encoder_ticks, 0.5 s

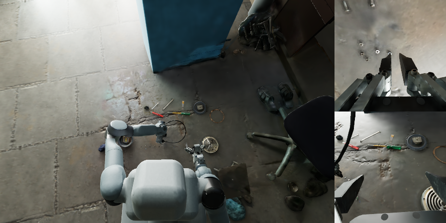R joints -115 72 28 122 11 -13 3, 296 -216 228, 80 11 -59, 14 -99 2, 101. L joints 2 -76 89 -71 41 -19 46, 371 33 29, 1 0 -100, 17 98 0, 14. Camera 77 -24 1554, 33 0 -94, 0 -100 0
741,2870,2363,3440,2177,1897,2087,101,2069,1185,3065,1236,2518,1835,2576,14

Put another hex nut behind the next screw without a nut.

741,2870,2363,3440,2177,1897,2087,101,2089,1169,3033,1272,2529,1810,2586,14
